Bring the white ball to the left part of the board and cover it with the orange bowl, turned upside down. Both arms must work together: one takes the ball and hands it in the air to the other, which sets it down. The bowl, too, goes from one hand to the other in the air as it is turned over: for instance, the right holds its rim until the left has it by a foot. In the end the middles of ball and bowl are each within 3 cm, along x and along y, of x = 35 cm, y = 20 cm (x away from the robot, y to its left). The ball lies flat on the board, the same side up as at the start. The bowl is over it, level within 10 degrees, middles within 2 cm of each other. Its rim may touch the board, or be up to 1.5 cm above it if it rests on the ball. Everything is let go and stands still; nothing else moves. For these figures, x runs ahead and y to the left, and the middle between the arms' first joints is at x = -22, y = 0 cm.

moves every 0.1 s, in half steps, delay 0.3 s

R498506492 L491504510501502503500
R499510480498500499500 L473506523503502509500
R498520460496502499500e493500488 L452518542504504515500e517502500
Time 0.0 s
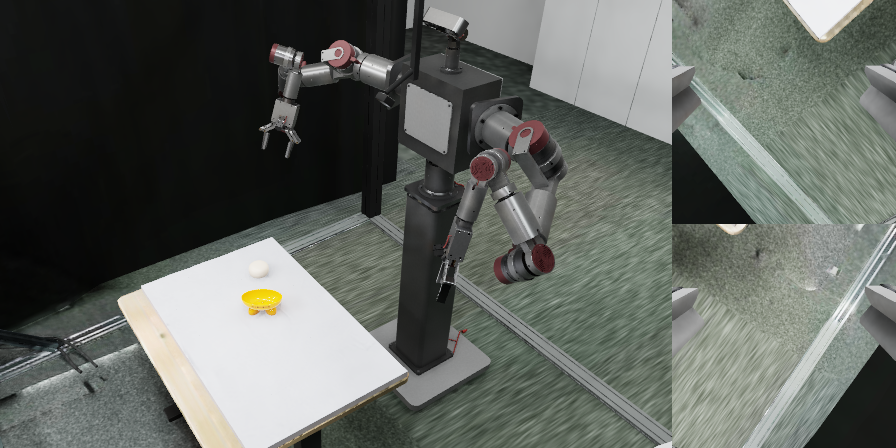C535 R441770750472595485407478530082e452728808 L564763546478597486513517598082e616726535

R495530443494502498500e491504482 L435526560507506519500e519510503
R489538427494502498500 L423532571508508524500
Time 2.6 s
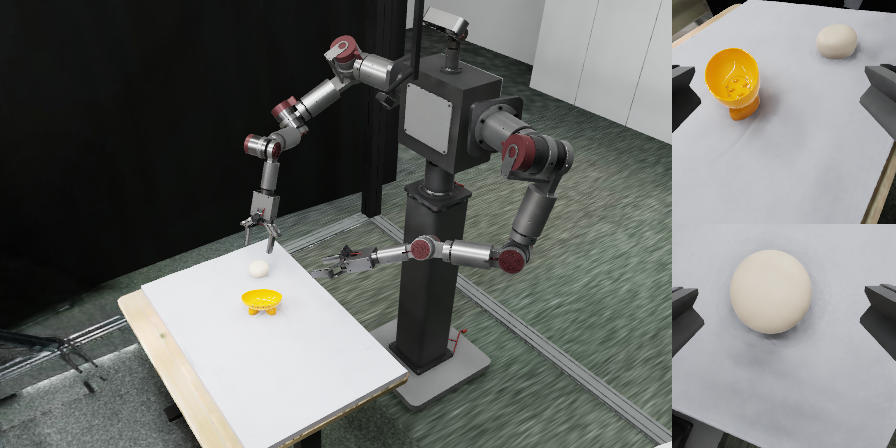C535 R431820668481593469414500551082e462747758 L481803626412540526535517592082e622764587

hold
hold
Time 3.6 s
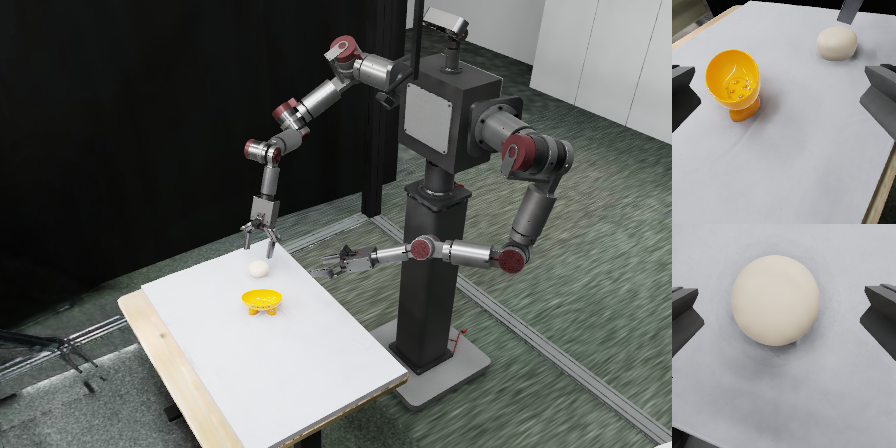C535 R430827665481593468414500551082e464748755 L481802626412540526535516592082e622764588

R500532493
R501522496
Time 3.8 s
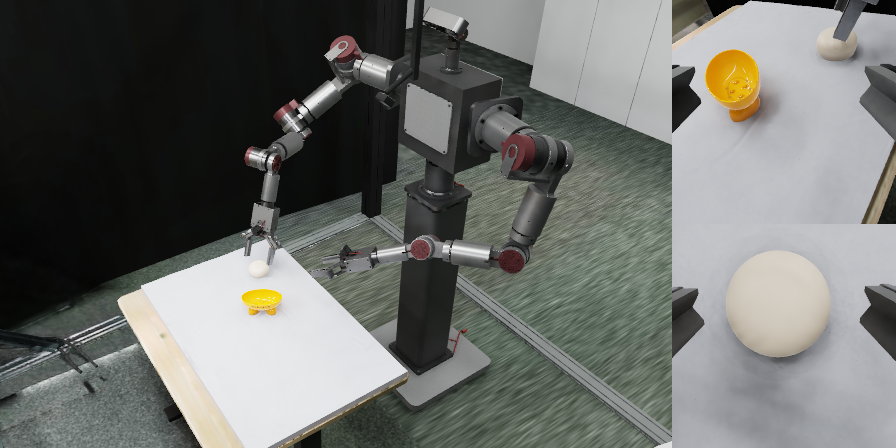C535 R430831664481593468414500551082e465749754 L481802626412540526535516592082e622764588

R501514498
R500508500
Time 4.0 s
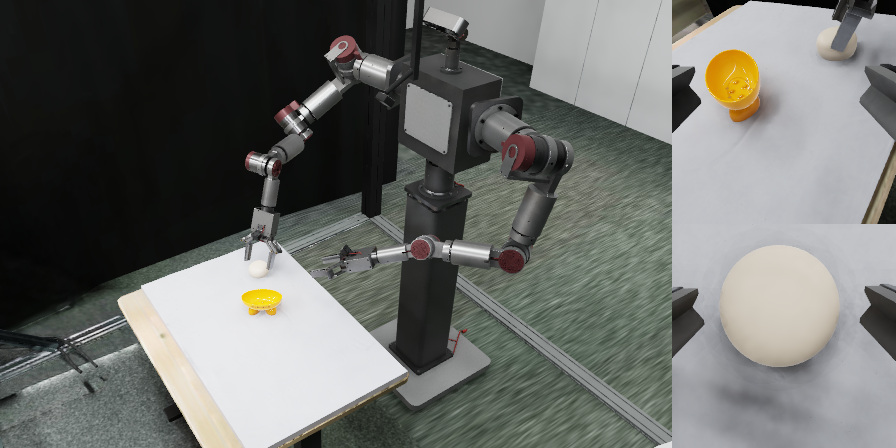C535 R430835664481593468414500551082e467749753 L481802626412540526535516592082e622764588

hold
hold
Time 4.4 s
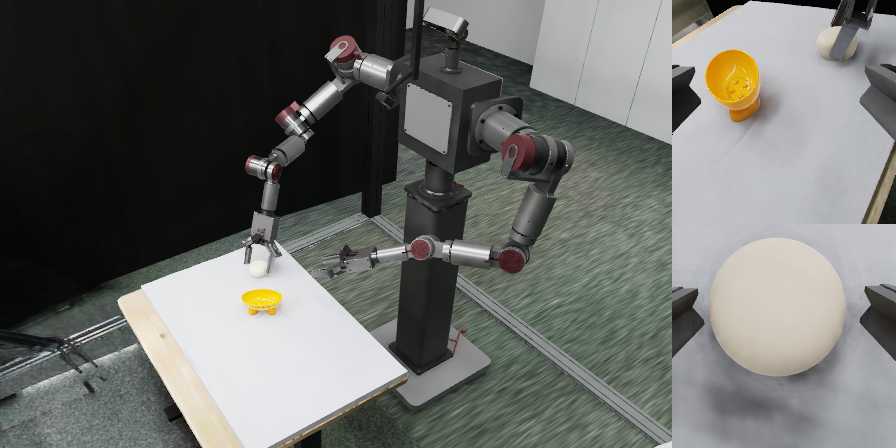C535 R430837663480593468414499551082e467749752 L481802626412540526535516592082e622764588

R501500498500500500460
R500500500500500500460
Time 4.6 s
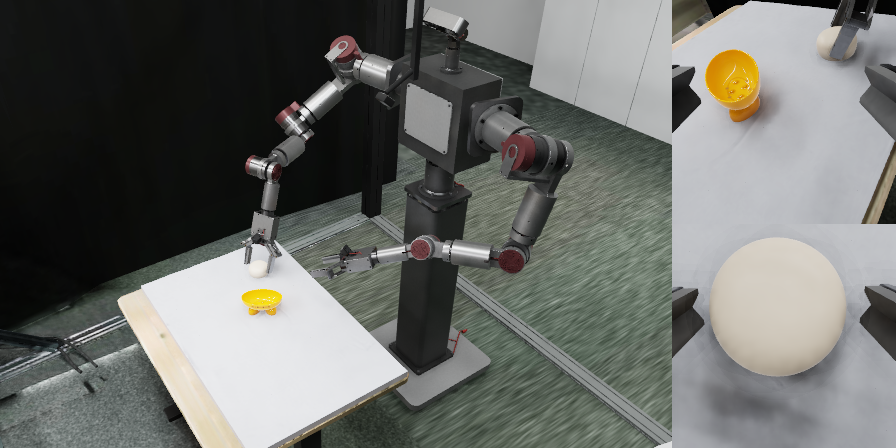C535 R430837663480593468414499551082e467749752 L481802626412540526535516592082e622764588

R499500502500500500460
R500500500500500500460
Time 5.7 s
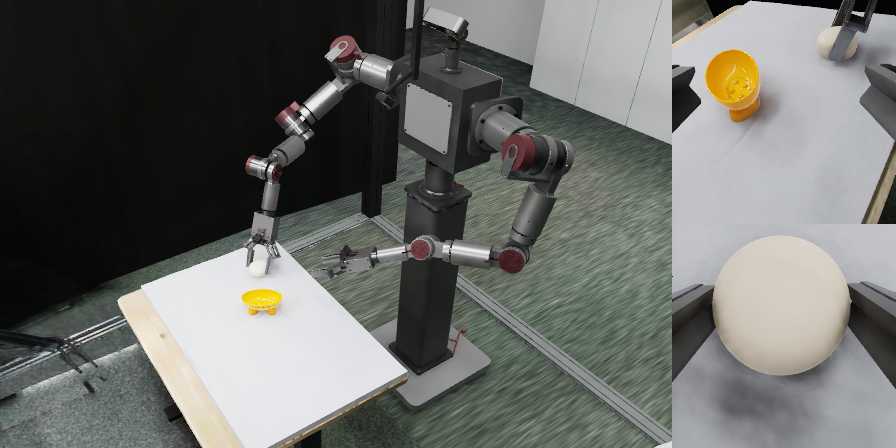C535 R431837663481593469414500550067e467749752 L481802626412540526535516592082e622764588

R566446434487492491490
R584454419483490489490
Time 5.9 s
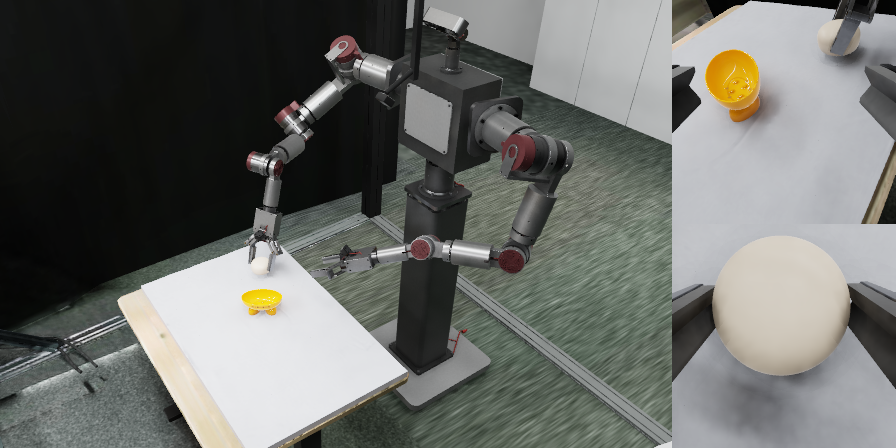C535 R434830661482593467413501550067e467748752 L481802626412540526535516592082e622764588

R593454413483490489490
R593454413483490489490
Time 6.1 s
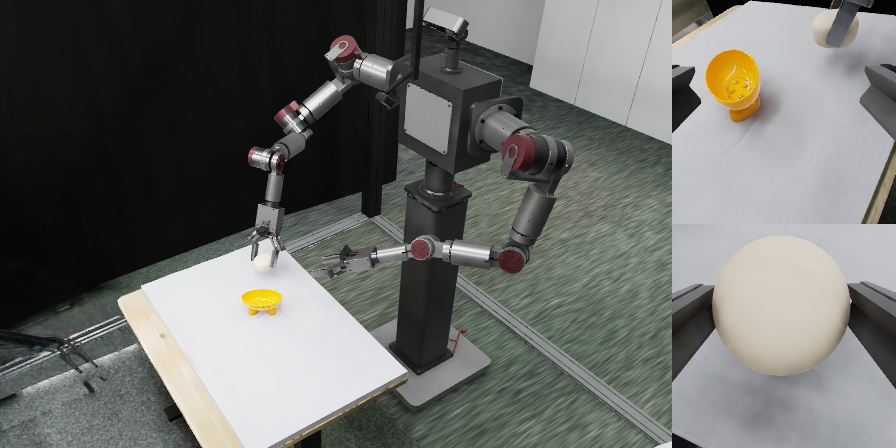C535 R439825656485592463412505548067e467748750 L481802626412540526535516592082e622764588

R590456413483490489490e537502460
R588458417483490489490e538500461
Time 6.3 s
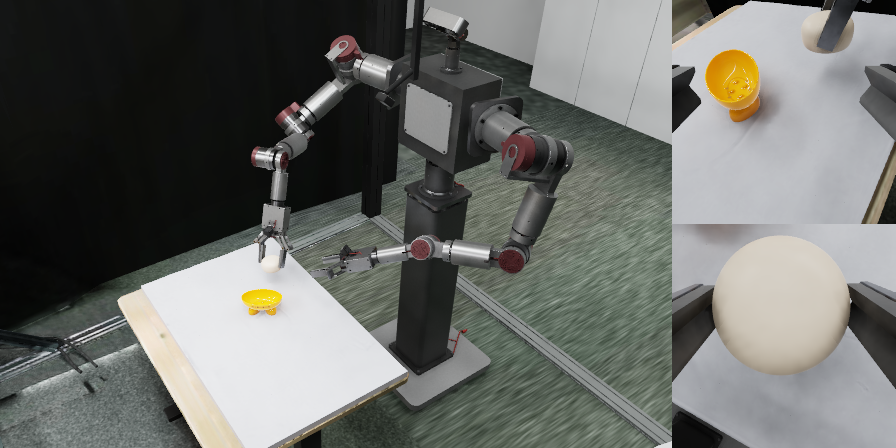C535 R446821649489590459411510545067e468748748 L481802626412540526535516592082e622764588

R567470439487494491490
R546480461492496494490
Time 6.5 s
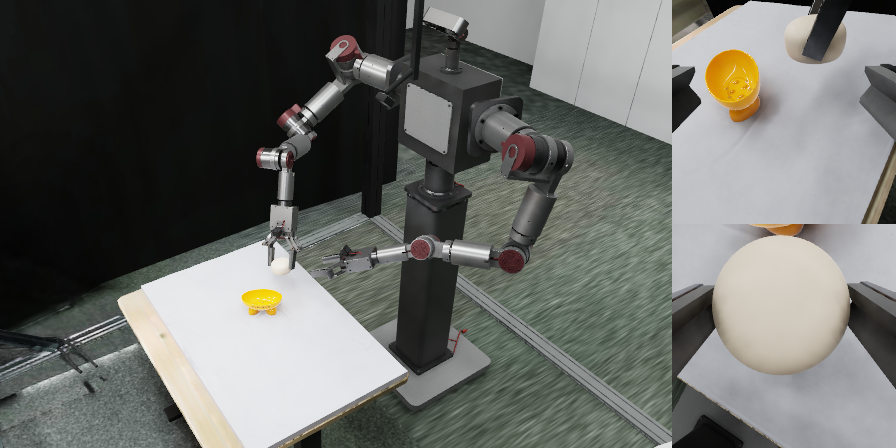C535 R455816640494588453410516541067e471748744 L481802626412540526535516592082e622764588

R520490482
R507496493
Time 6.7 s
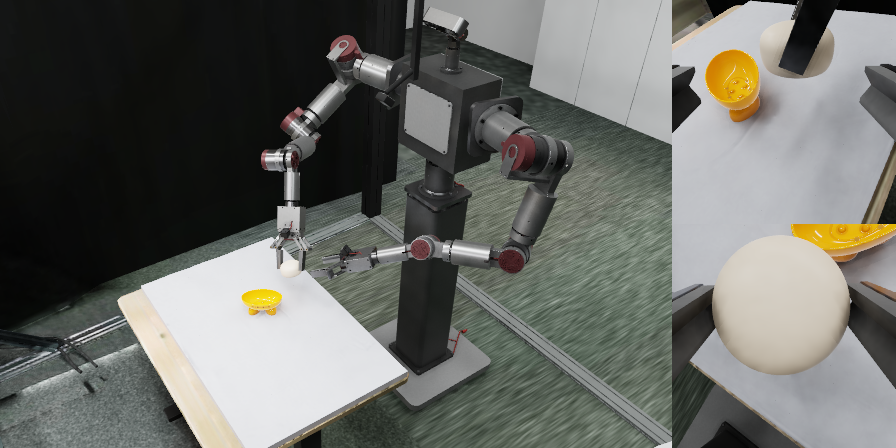C535 R464812632499585448410522538067e475748741 L481802626412540526535516592082e622764588

hold
hold
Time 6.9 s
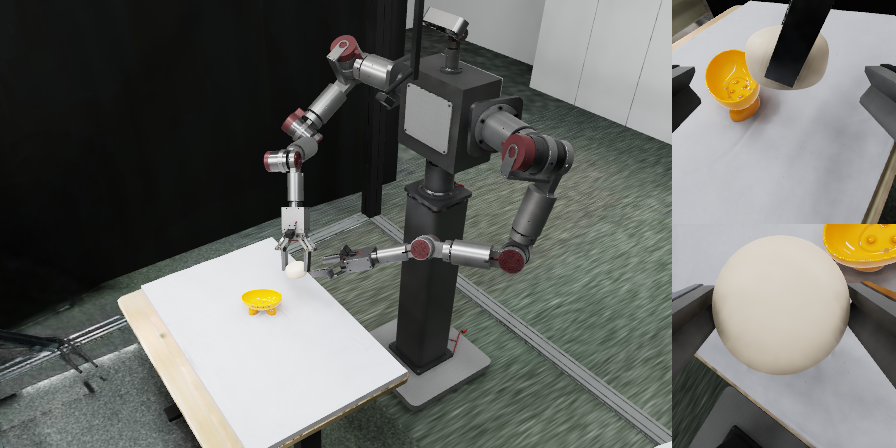C535 R467811628501584446410524536067e476748739 L481802626412540526535516592082e622764588

hold
hold
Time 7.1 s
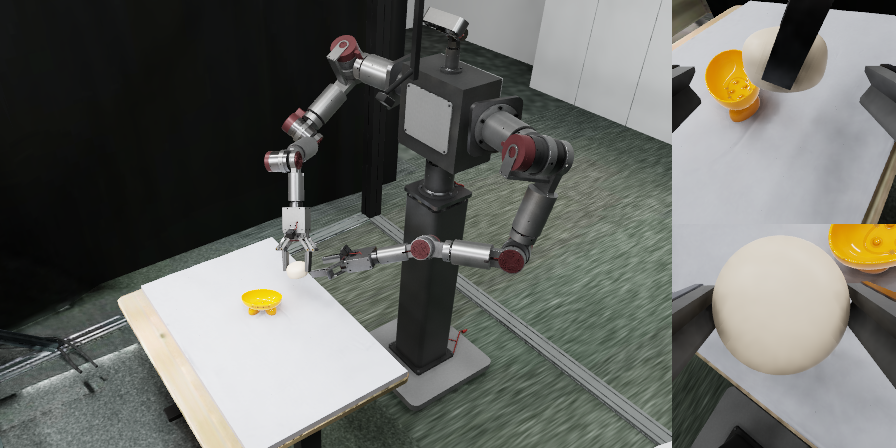C535 R468811628501584445410524536067e476748739 L481802626412540526535516592082e621764588

L491504503
L481508507
L465512513
L454516518
L453512519
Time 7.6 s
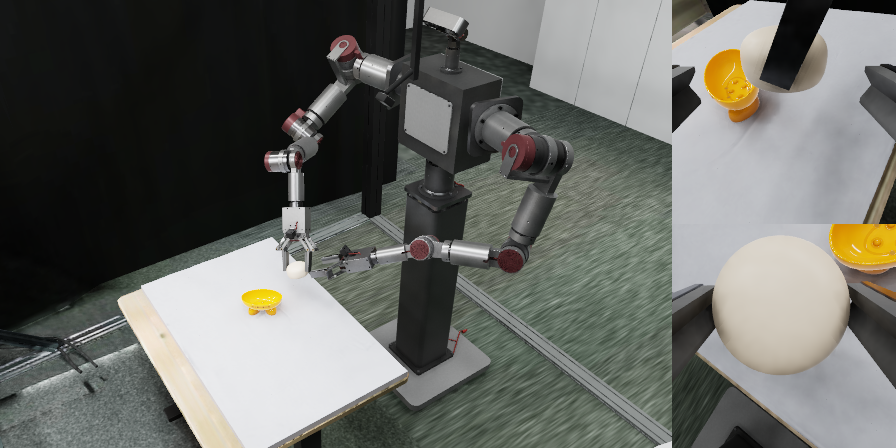C535 R468811628501584445410524536067e476748739 L479803626412540526535516592082e620764589

L457510517
L464508514
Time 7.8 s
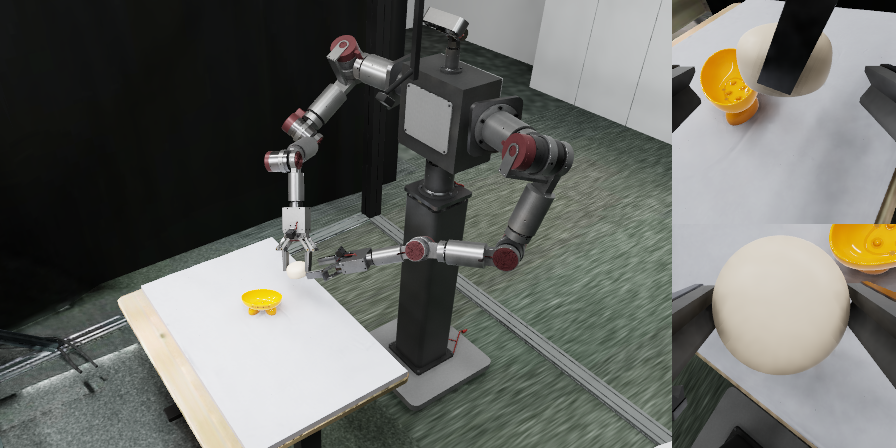C535 R468811628501584445410524536067e476748739 L476805627412540526535516592082e617763591

L469506513
L480502508
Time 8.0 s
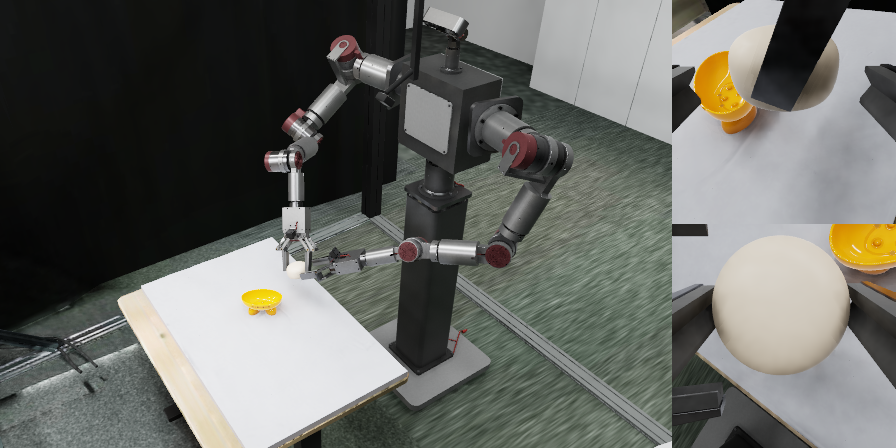C535 R468811628501584445410524536067e476748739 L471807629412540526534516592082e613763594

L487500505
L493500503
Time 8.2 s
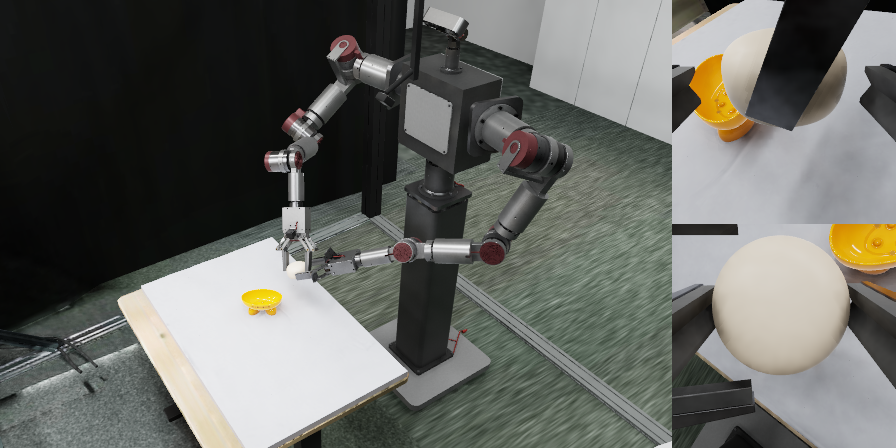C535 R468811628501584445410524536067e476748739 L468808630412540526534516592082e609762596

hold
hold
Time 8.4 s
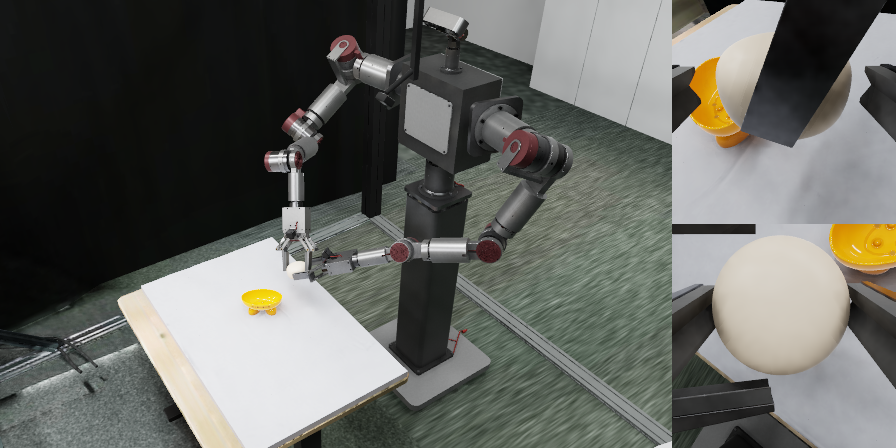C535 R468811628501584445410524536067e476748739 L466809630412540526534516592082e607762597

hold
hold
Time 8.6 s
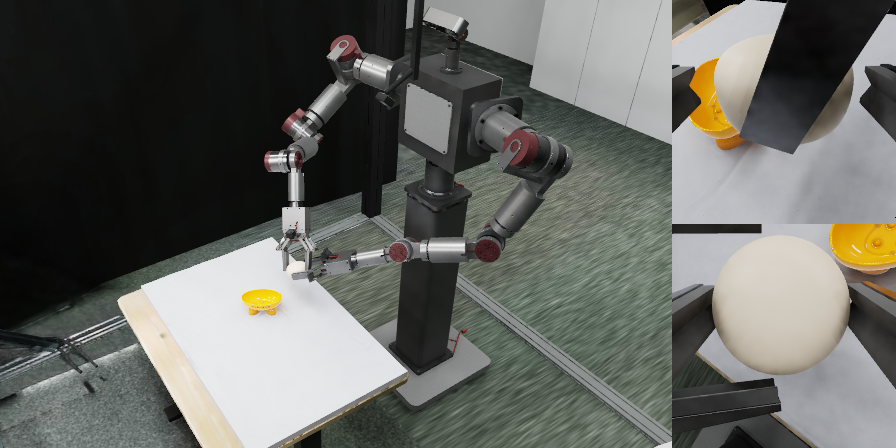C535 R468811628501584445410524536067e476748739 L465809631412540526534516592082e607761598

L500500500500500500460
L500502500500500500460
L500500500500500500460
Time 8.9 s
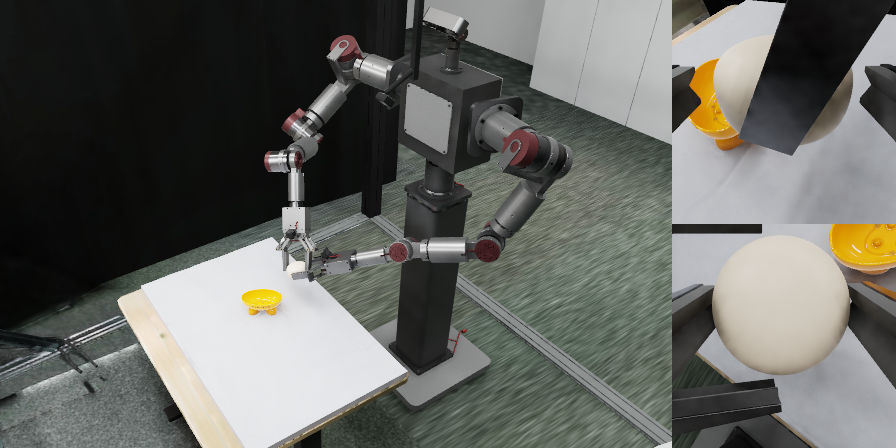C535 R468811628501584445410524536067e476748739 L465809631412540526534516592082e607761598

L500500500500500500460
L500502500500500500460
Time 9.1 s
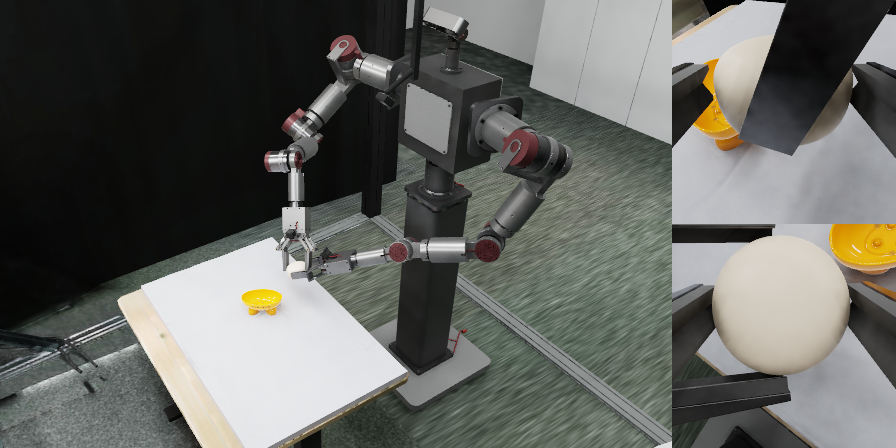C535 R467811628501584445410524536067e476748739 L465809631412540526535516592070e607761598

L500500500500500500460
hold
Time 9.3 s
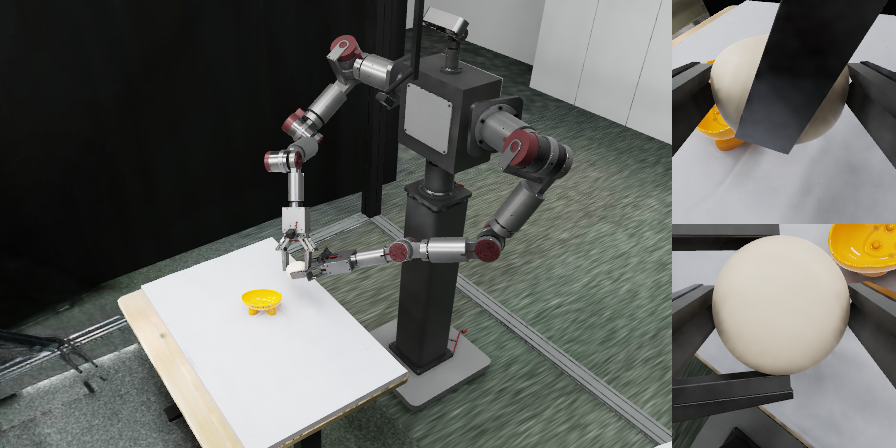C535 R467811628500584445410524535067e476748739 L465809631412539526535516592067e607761598

hold
hold
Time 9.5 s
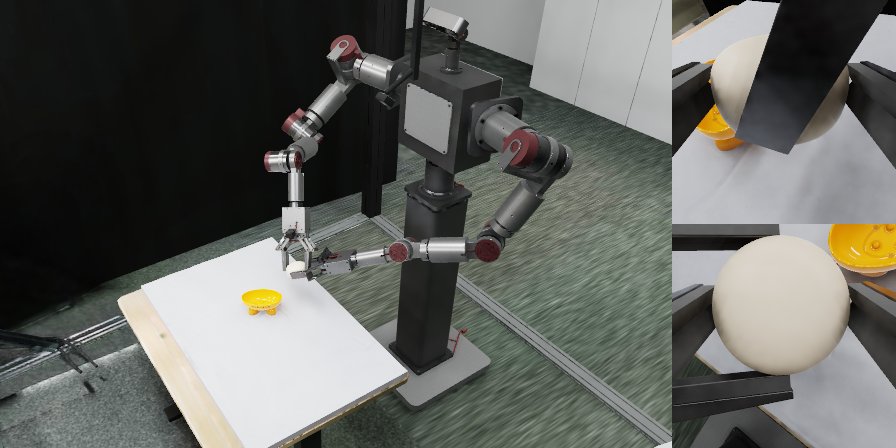C535 R467811628500584445410524535067e476748739 L465809631412539526534516592067e607761598

hold
R500500500500500500516
R500500500500500500516
R500500500500500500515
R499500502500500500505
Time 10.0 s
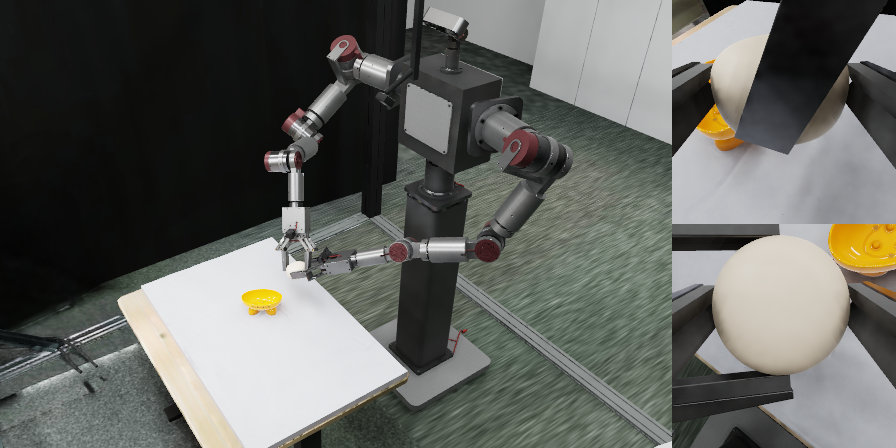C535 R467811628500584445410524536068e476748739 L465809631412539526535516592067e607761598

hold
hold
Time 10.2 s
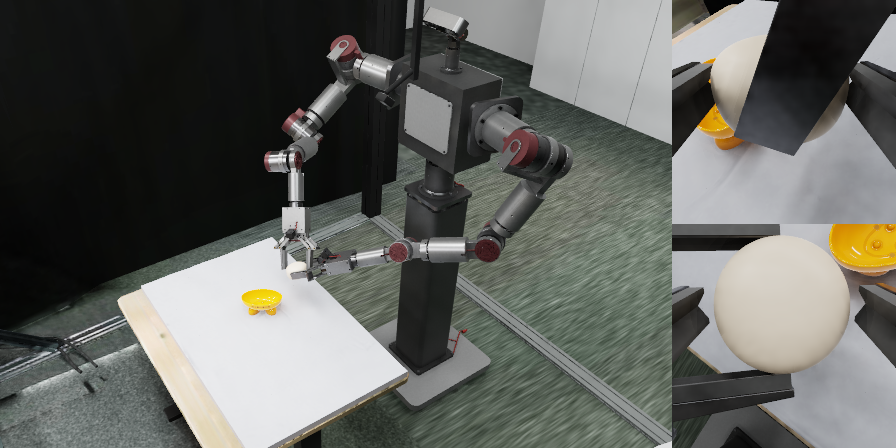C535 R467811628501584445410524536082e476748739 L465809631412540526534516593067e607761598

hold
hold
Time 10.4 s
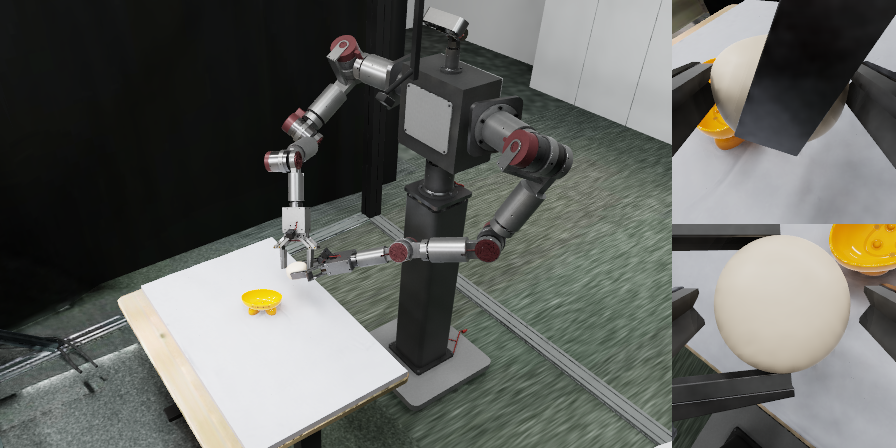C535 R467811628501584445410524536082e476748739 L465809631412540526534516593067e607761598

R500498500
R499484509
R499472519
R495460528498504499500 L505504486502496501490
R487452537497510498500 L507506471503492502490
R465476530493528493500 L521516437506482502490
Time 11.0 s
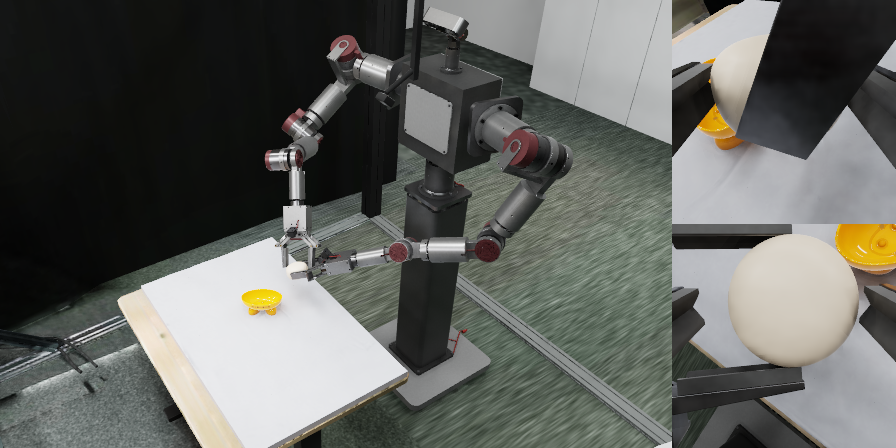C535 R469808629502584445410525535082e476748739 L465809631412540526534516593067e607762598

R449504519489544488500 L532524406509474504490
R442528511486554486500e539540538 L541532393511468505490
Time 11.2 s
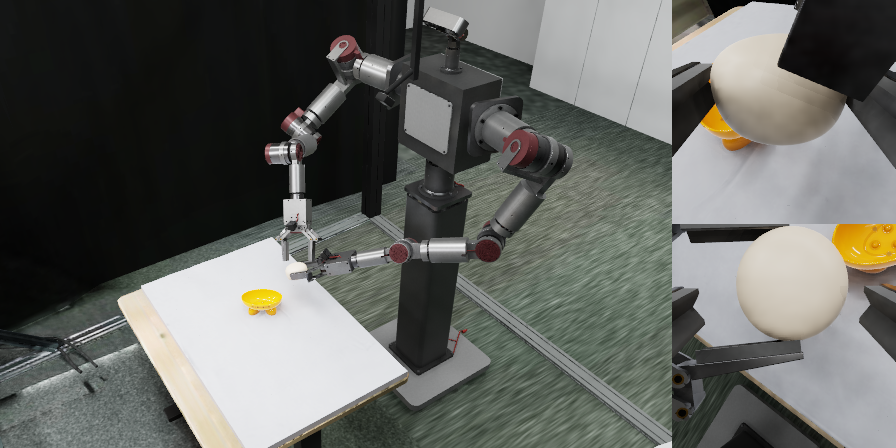C535 R468802632501583444411527538082e474749743 L466809627411538524532516594067e609762599

R439536505482560483500e551540532 L542534388514466505490
R441542506483562482500 L541532390514466505490
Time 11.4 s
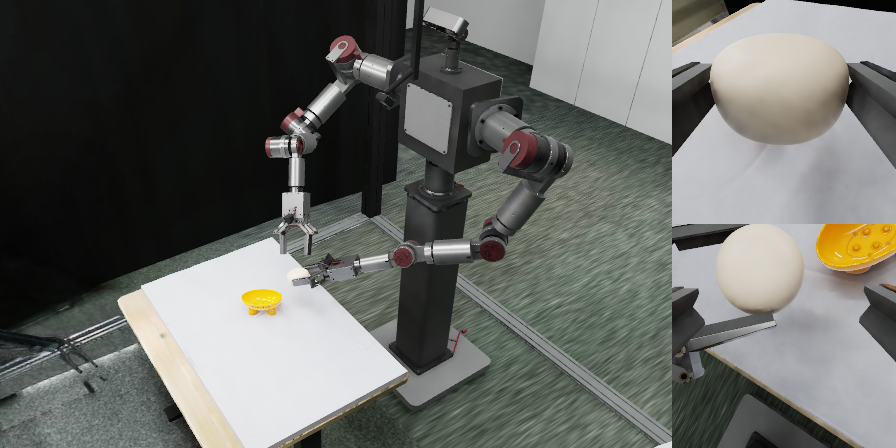C535 R465801634497581441417531547082e475750746 L467810620409537518525515596067e612763602

R445540504482562483500 L538530386513466506490
R446536502484558484500 L537532392513468506490
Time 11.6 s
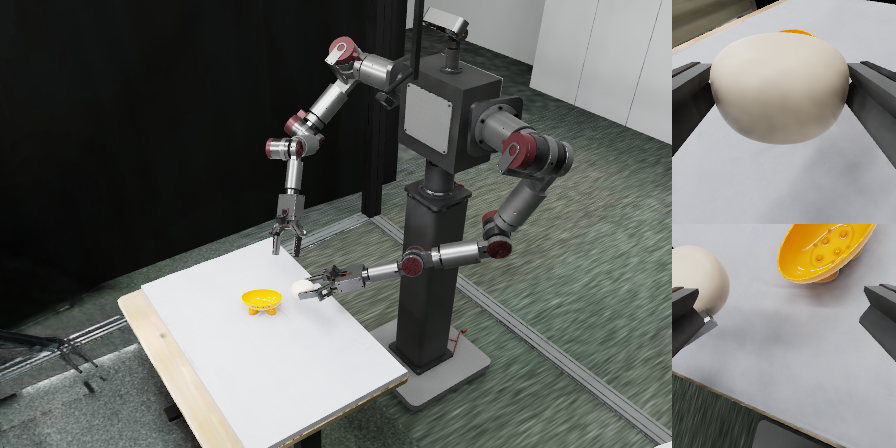C535 R456804635488578438432538562082e478754749 L472813608406534509513511598067e616764607

R452536504486552486500 L534532395511470505490
R468522500490534491500 L527538417509480504490
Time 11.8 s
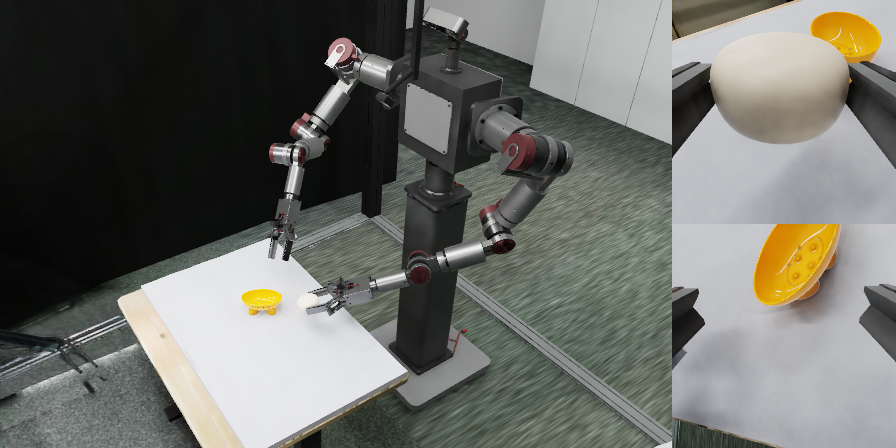C535 R449807635478574437451547573082e483757751 L476816596405532499501508600067e619765612

R486514500494516494500 L519544436506490502490
R494506498497508498500 L513542448
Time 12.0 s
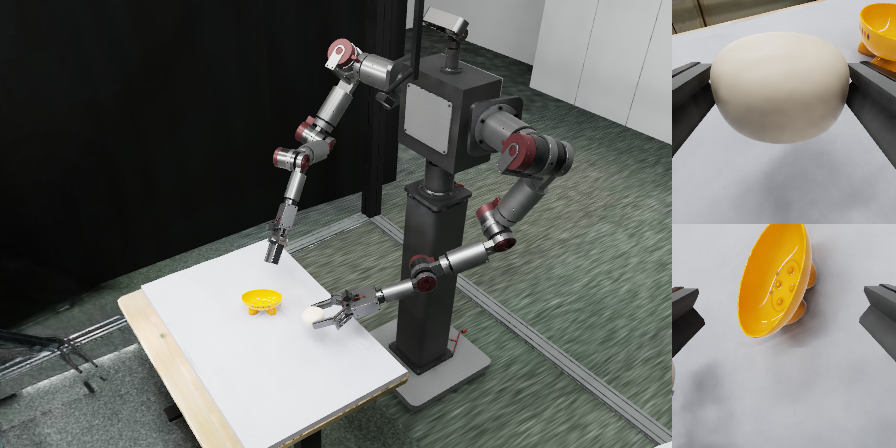C535 R443811635468572438471554579082e488759751 L480820584405531489490504599067e619765613

L510538461
L504532476
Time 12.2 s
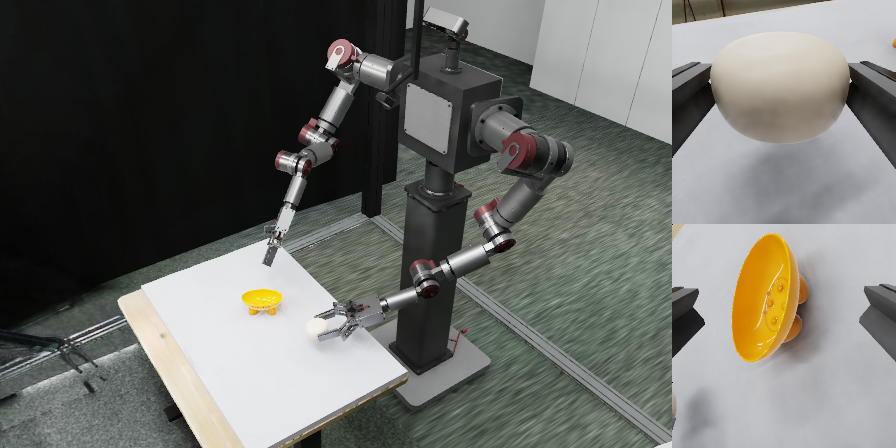C535 R440813635464571439482558579082e491759750 L483826576406530485484501599067e618765610

L500526486
L497514493
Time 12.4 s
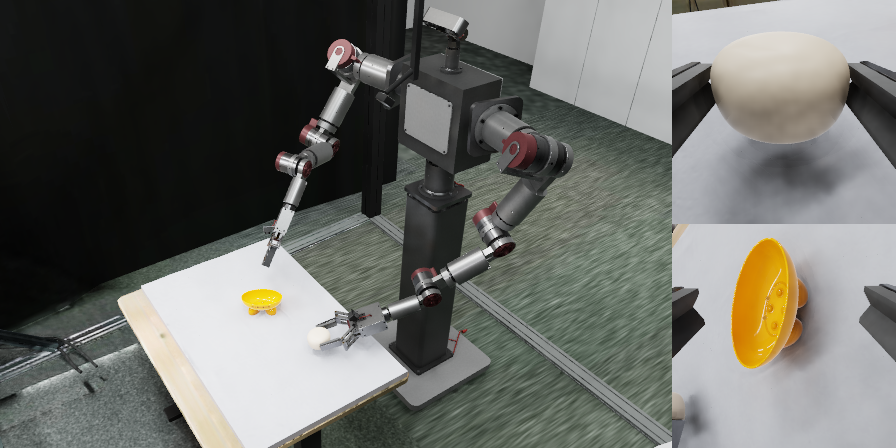C535 R440813635463571440483559579082e491759750 L484829573406530484484501599067e617765607

L498508496
hold
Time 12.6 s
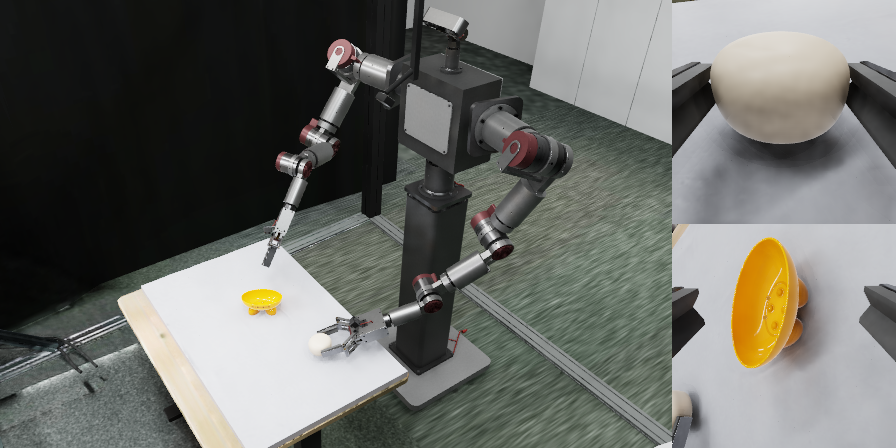C535 R440813635463571440483559579082e492759750 L485833571406530484484500599067e615765604

hold
hold
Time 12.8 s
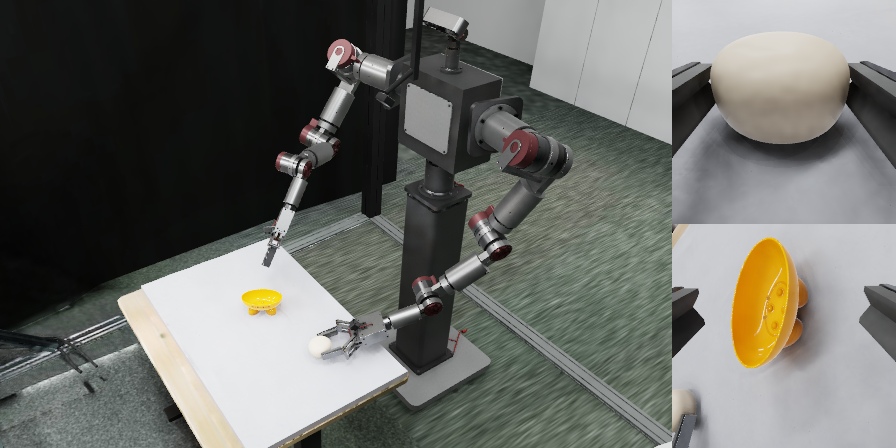C535 R440813635463571440483559579082e492759750 L485834571406530484484500599067e613765603

hold
R500502500500500500460 L500500500500500500516
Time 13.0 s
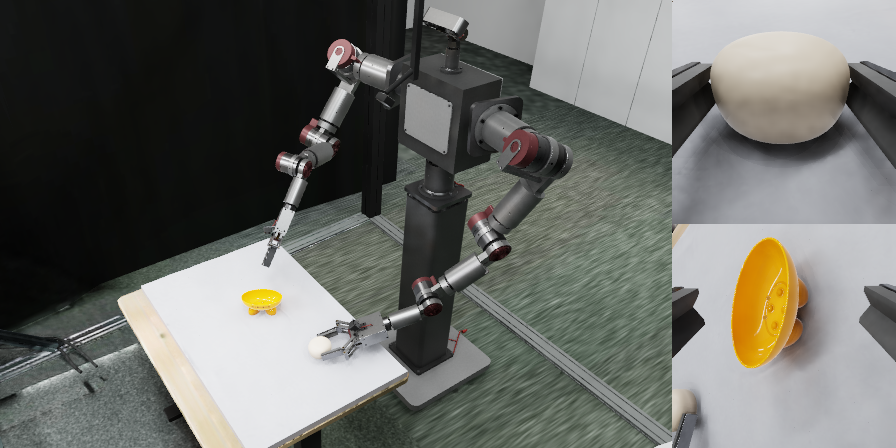C535 R440813635463571440483559579082e492759750 L484835571406530484484500599067e613765603

R501504498500500500460 L500500500500500500516
R507522490502498501469 L500500500500500500514
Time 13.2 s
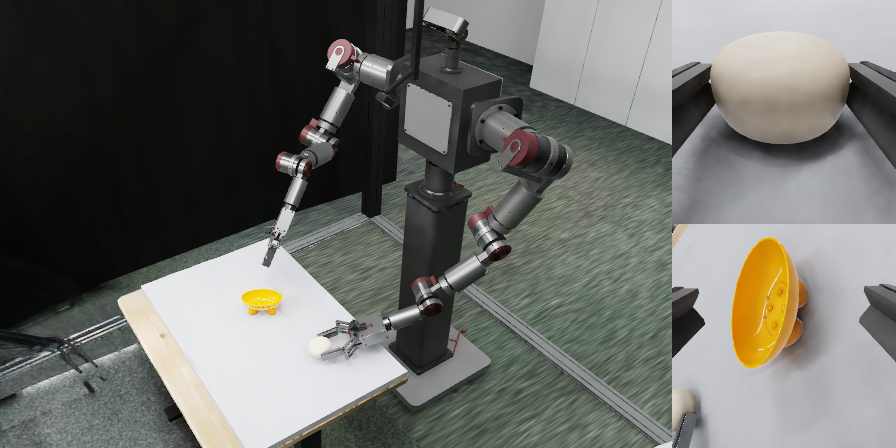C535 R440813635463571440483559579082e492759750 L484835571406530484484500599067e613765603

R508538484503496502488
R508546477502496504500 L504498501
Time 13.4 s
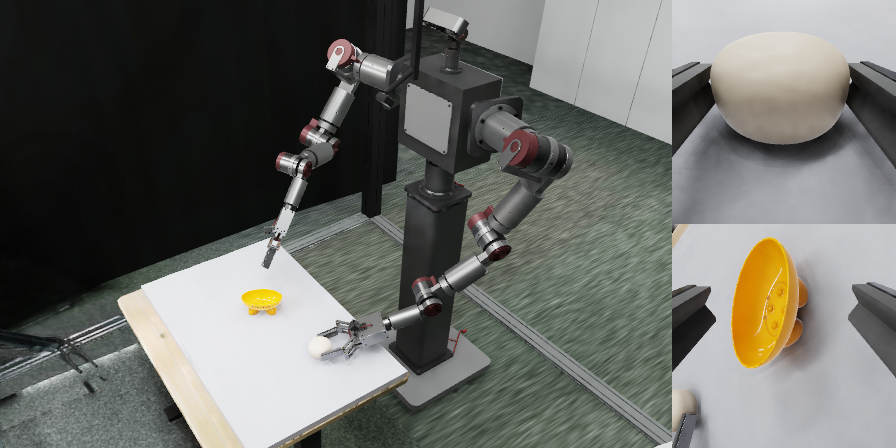C535 R440813635463571440483559579063e492759750 L484835571406530484484500599073e613765603

R507548471502496504500 L511496502
R502542472 L524486507
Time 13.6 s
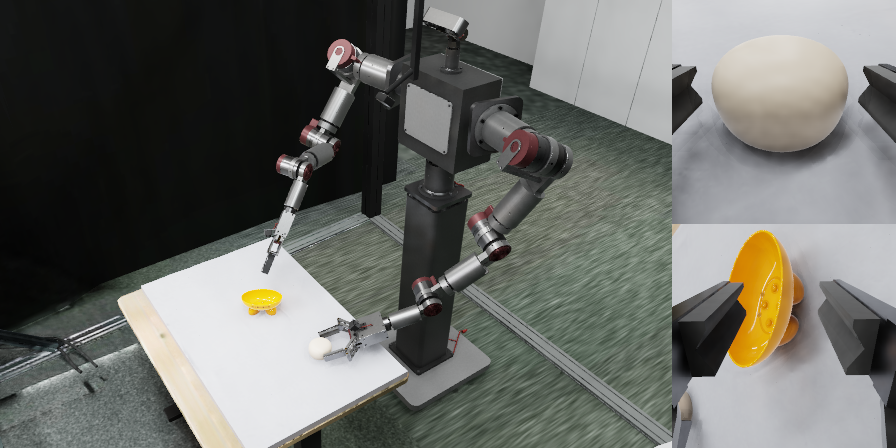C535 R441817634463571440483558580042e492759749 L484834571406530484484500599081e613765603

R492530473 L538480509
R488524475 L553466511
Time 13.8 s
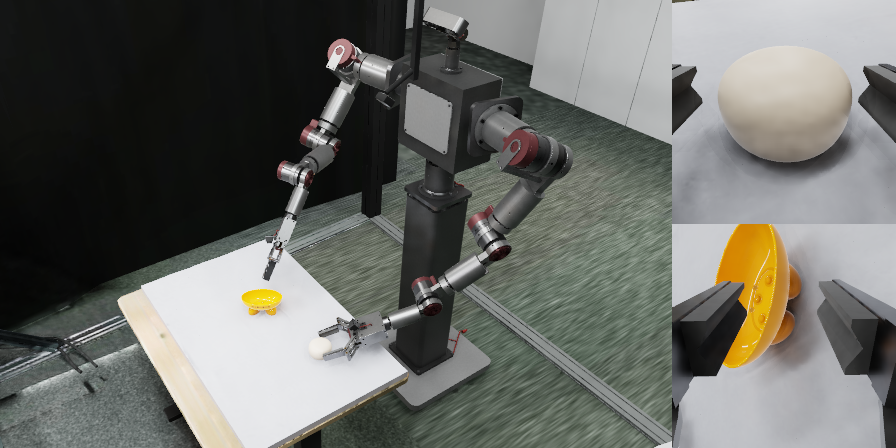C535 R441822632463571440481557580042e492758747 L484833570406529483483501599081e614765603

R487520477 L562452513
R491512482 L553462514
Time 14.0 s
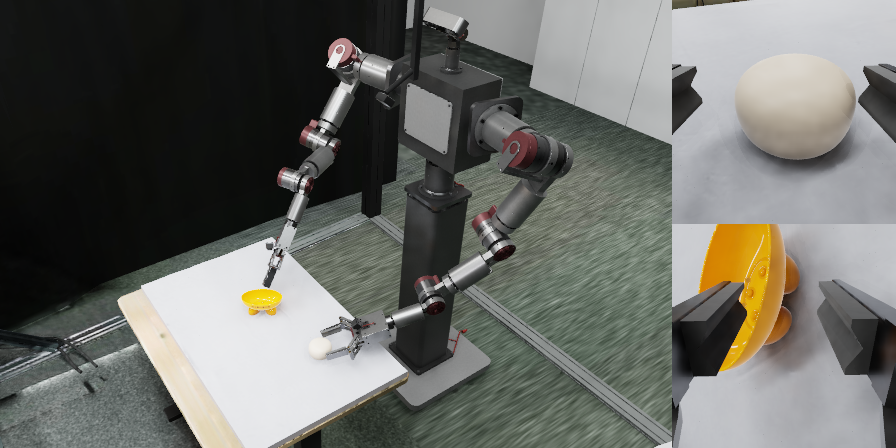C535 R441826629463571441480556580042e492757744 L487830569406529483482501598081e618766605

R493506488 L539474510
R496502495 L520488506
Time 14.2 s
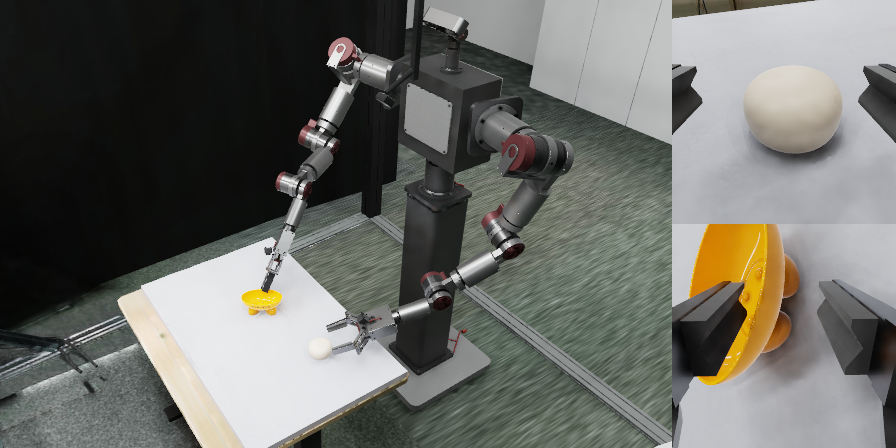C535 R440829627463571441480556580042e491755741 L492825570406528483482501598081e626766607

L508500503
hold
